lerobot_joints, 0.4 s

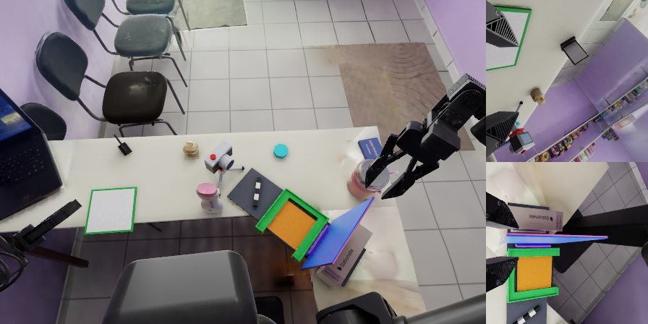R joints 21 -123 2 -81 -61 -63 96, 311 -385 305, -35 37 -86, 65 76 6, 35. L joints 64 61 39 -106 100 17 -37, 364 394 120, 75 -61 -26, -22 -60 77, 80. Camera 81 -72 919, 45 -2 -89, -4 -100 0
{"right_j1.pos": 21.4, "right_j2.pos": -123.3, "right_j3.pos": 2.0, "right_j4.pos": -81.3, "right_j5.pos": -60.7, "right_j6.pos": -63.5, "right_j7.pos": 95.7, "right_grip.pos": 34, "left_j1.pos": 63.8, "left_j2.pos": 61.3, "left_j3.pos": 38.7, "left_j4.pos": -105.7, "left_j5.pos": 100.1, "left_j6.pos": 16.6, "left_j7.pos": -37.5, "left_grip.pos": 78}

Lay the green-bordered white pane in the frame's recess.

{"right_j1.pos": 21.4, "right_j2.pos": -123.3, "right_j3.pos": 2.0, "right_j4.pos": -81.3, "right_j5.pos": -60.7, "right_j6.pos": -63.5, "right_j7.pos": 95.7, "right_grip.pos": 35, "left_j1.pos": 64.1, "left_j2.pos": 54.0, "left_j3.pos": 37.7, "left_j4.pos": -107.1, "left_j5.pos": 96.2, "left_j6.pos": 13.8, "left_j7.pos": -45.2, "left_grip.pos": 78}
